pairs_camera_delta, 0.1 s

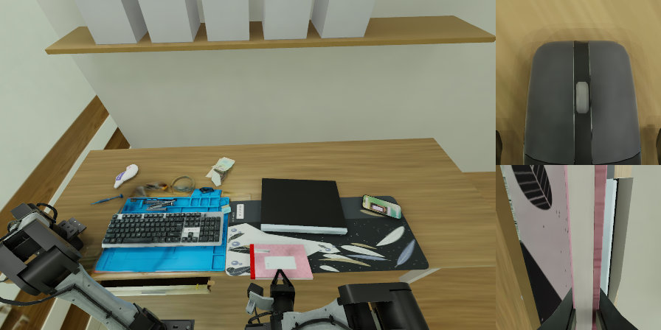R 101 349 698, 4 -45 89, -2 -89 -45, 11. L -669 288 818, -26 51 82, 49 -66 57, 97. Camera 806, -2 -66 -75

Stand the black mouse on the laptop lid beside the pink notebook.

R: position x=-4 y=+13 z=-18 rotation rx=-0.5 ry=+0.3 rz=-0.7 grip=-11 | L: position x=+0 y=+1 z=+3 rotation rx=+0.6 ry=-0.2 rz=+0.9 grip=+1
